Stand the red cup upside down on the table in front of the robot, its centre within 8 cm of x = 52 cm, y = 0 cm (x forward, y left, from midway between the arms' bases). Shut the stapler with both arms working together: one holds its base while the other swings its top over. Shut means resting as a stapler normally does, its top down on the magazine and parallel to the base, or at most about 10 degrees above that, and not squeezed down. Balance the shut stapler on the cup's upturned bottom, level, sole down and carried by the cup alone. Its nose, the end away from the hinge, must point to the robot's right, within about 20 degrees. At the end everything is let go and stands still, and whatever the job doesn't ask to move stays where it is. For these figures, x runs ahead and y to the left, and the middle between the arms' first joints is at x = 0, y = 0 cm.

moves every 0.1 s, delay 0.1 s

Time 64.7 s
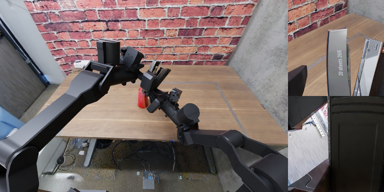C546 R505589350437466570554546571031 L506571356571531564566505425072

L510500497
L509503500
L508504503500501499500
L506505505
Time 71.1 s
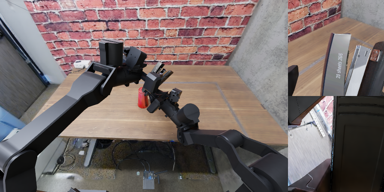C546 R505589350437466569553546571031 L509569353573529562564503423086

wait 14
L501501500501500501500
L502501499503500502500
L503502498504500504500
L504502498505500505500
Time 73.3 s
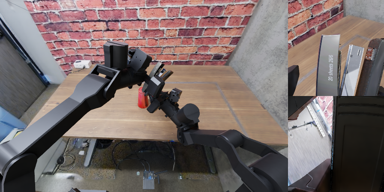C546 R505589350437466569553546571031 L512570352571529564563515424086

L506504502502500505500
L506505504500500504500
L506505505499499503500
L504504505
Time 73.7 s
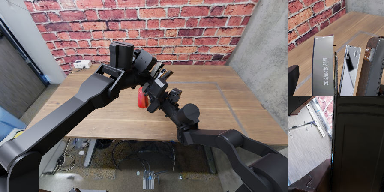C546 R505589350437466569553546571031 L514571353569532565562520424086

L504504505499499502500
L504504505
L504503504499500502500
L503504504
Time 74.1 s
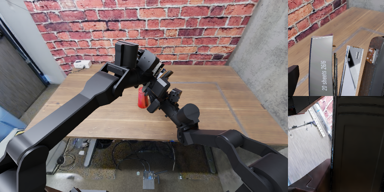C546 R505589350437466569553546571031 L515573354567534565562521425086

L503502503499500501500
L503503503
L503502503499500501500
L503504504499499502500
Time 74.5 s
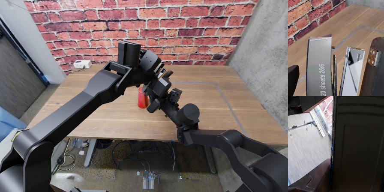C546 R505589350437466569553546571031 L517574355567536565562521424086

L503502503
L502502503
L502502503499500501500
L503502503
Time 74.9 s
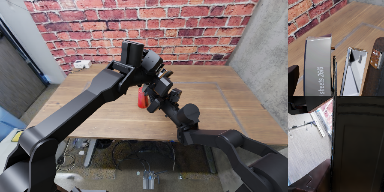C546 R505589350437466569553546571031 L518575357566538565562521425086

L503503503499500501500
L503503503499500501500
L503502502
L503502502499500501500
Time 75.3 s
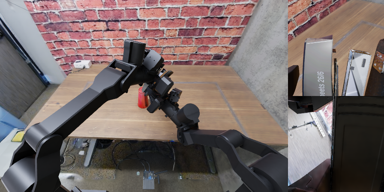C546 R505589350437466569553546571031 L518576358566539564562520424086

L501501501
L500500501
hold
hold
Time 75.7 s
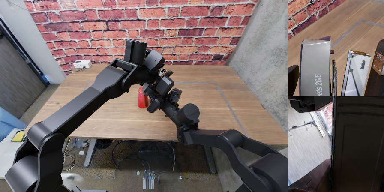C546 R505589350437466569553546571031 L519576358565540564562520424086

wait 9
L501500500500500500460
L500500500500500500460
L500500500500500501460
R499498499 L500501500500499501460
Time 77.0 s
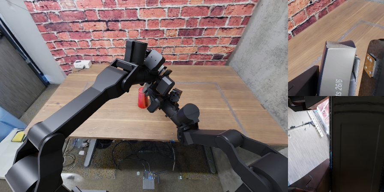C546 R506589350437467570554547570031 L520576357566540563561520423044

L498499501500499500463
L499500501500499500466
L500501501500500500466
L500501501500500500466
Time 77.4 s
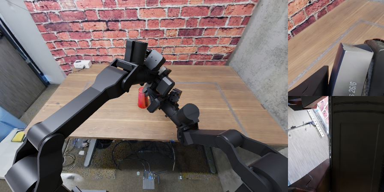C546 R506589350437467570553547570031 L520576357566541563561521423034

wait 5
R501500500500500500539
R501500500500500500539
R500500500500500500535
R501502501499500500514 L502499497
R500502501 L502497497
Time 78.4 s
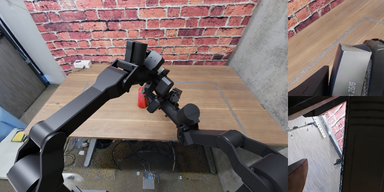C546 R505588350437465569553545572070 L518577359564542565563521425034

L500498499
hold
hold
hold
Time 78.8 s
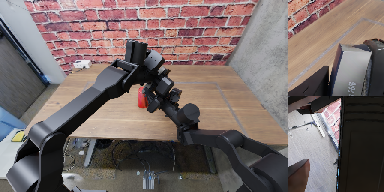C546 R505588350436466569553545571068 L519577358565541564562521424034

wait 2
R501501499
R501503498
R502505495
R504508494
R505510492
R505509490
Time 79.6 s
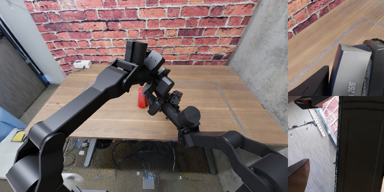C546 R506590348437466569553545571068 L519577358565541564562521424034

R507510490500502498500
R507509490500503496500
R508508490499504494500
R510507490499505492500
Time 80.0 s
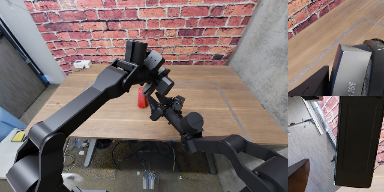C546 R509594344437468571556544570068 L519577358565541564562521424034

R510507490499506491500
R511506491499506491500
R511505491500506491500
R511505491499505491500
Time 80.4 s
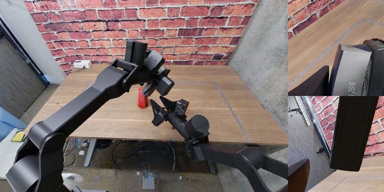C546 R512596340439475575565538566068 L519577358565541564562521424034

R512504491499506492500 L496500501
R513503492499506492500 L495502502
R508502495500503495500 L495503501
R508501495500503495500 L494504502
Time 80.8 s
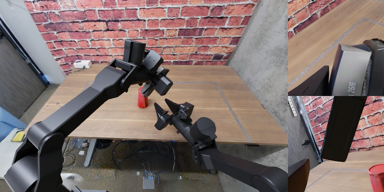C546 R517597337442483580574531560068 L518577359565541564562520424034

R510500493500504494500 L491505503
R508502495499503495500 L493503502
R509502496499503495500 L492504503502499502490
R511500494500504494500 L490506503504499504490
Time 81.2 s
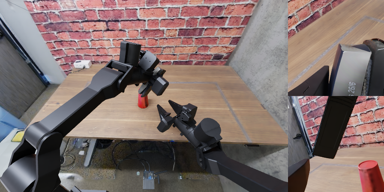C546 R520597335444488582578525557068 L514578360564541565563520425034

R514500493500505493500 L487508505508499508490
R514500493499504493500 L486509505511498511490
R514500493499504493500 L487509505513498513490
R513499493499504493500 L488509505513498513490
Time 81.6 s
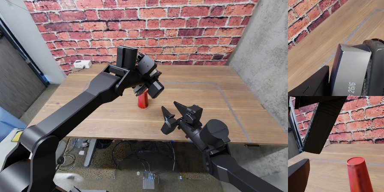C546 R526597332448493585583518552068 L510581361559540570560537429034

R513499493500504493500 L488509505513497513490
R514498494500504494500 L488509504513497513490
R509499496500503496500 L492505503508498508490
R509499496500503496500 L493506503508499508490
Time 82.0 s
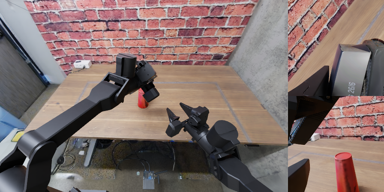C546 R531596329452498588587511548068 L505584363551536578553558439033

R511497495499503495500 L491508503510498510490
R508498497499502497500 L493508502507498508490
R508498497500502497500 L493507502507498508490
R511497495500503495500 L492507503509499509490
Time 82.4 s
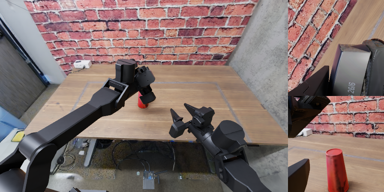C546 R534595328455501589589507545068 L502586365545533583547570446033

R509498497500503496500 L494506502507499507490
R508498497500502497500 L493507503507499507490
R510497496500503496500 L491509503509498508490
R508498497500502497500 L494508502506499507490
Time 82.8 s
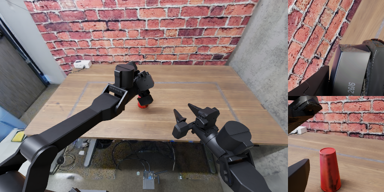C546 R538594326458503591591502542068 L499588365542528586540580455033

R505499498500501498500 L493507502507498507490
R506498498500501498500 L492508503509498508490
R504499498 L494507502506499506490
R502499499 L493508502506499507490
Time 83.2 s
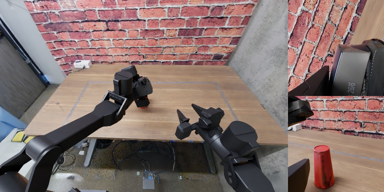C546 R540593325460505592592499540068 L496591366538522590531588465033

L492510503508498508490
L494507502506498507490
L495506502506499506490
L494507502507499506490
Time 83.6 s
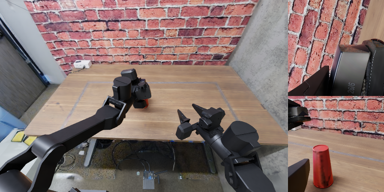C546 R541593325460505592592499540068 L494593367535518592524593473033

L494508502506499506490
L495508502505499506490
L495508502505499506490
L495508501505499506490
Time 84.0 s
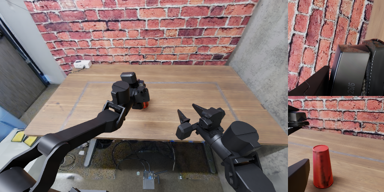C546 R541593325460505592592499540068 L492595368533513594517597481033

L495506501505499505490
L496506501504499504490
L496505501504499504490
L496505501503499504490
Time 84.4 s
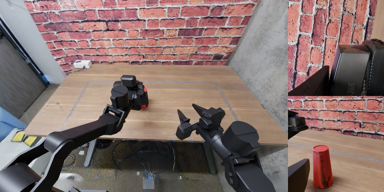C546 R541593325460505592592499540068 L490597368531508595510599488033

L497505501503499503490
L497505501503499503490
L497504501502499503490
L497504501502499503490
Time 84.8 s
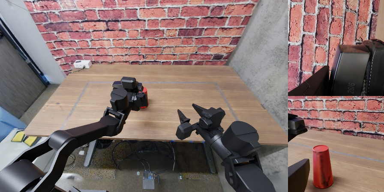C546 R541593325460505592592499540068 L489599369530505595506600492033

L497505501503499503490
L497506501503499503490
L497504501503499503490
L497505501502500503490
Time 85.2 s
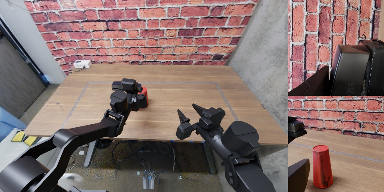C546 R541593325460505592592499540068 L488600369530503595503600496033

L497503501
L497503501502499502490
L498504501503499503490
L498504500
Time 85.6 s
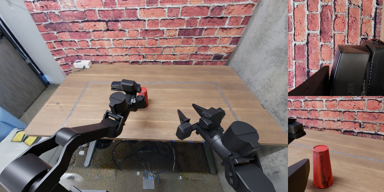C546 R541593325460505592592499540068 L487601370529501596500600499033

L499502500
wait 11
L501500501
L502500502
L505500504
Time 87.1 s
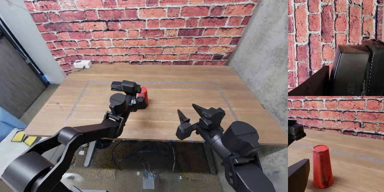C546 R541593325460505592592499540068 L487602370529500596498600501033

L508501506
L511501508500500499490
L512501509
L507500506
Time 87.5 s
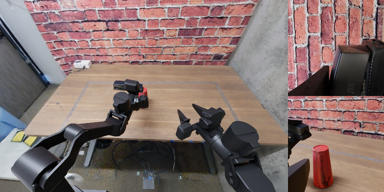C546 R541593325460505592592499540068 L490602372528500596498600501033

L507501505500499499490
L509501507
L512501509
L513501509
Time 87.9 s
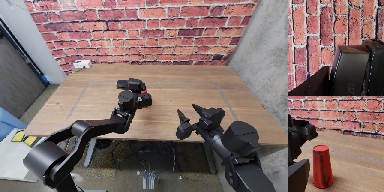C546 R541593325460505592592499540068 L494603375527500596499600500033

L512502509500499499490
L511503509
L507502506
L507502506
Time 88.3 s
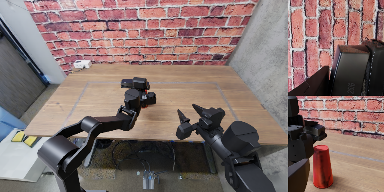C546 R541593325460505592592499540068 L498604378527500596499600500033

L509502507500499499490
L511504509
L512505509500499498490
L511506508
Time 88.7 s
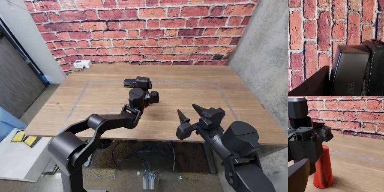C546 R541593325460505592592499540068 L502606381526500597500600500033

L510506507500499499490
L506504505
L505504504500499499490
L506505504
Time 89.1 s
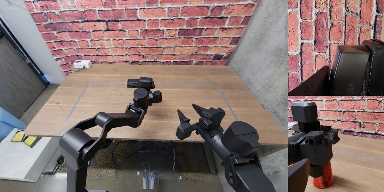C546 R541593325460505592592499540068 L505608384524500597501600500033

L506506504500499499490
L505506503
L504506503500499499490
L503506503
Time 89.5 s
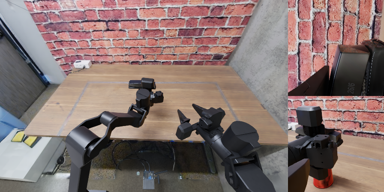C546 R541593325460505592592499540068 L507611385523500597502600500033

L502505502500499499490
L502505501
L502504501500499499490
L501504501
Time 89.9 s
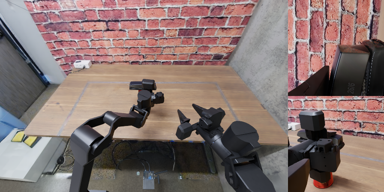C546 R541593325460505592592499540068 L508613386522500597503600500033

L501504501
L501504501
L501503500
L500503500501499499490
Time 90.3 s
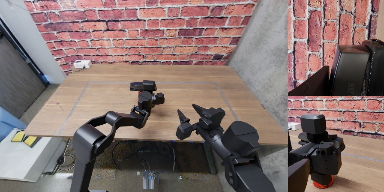C546 R541593325460505592592499540068 L508615386522500598503600500033

L501503500
L500505500
L500504500
L500504500
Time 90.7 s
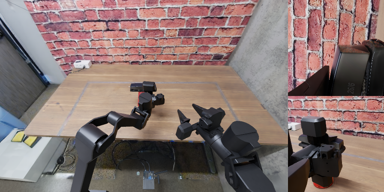C546 R541593325460505592592499540068 L508616386521499598504600501033

L500503500
L500505500
L500504500
L500503500
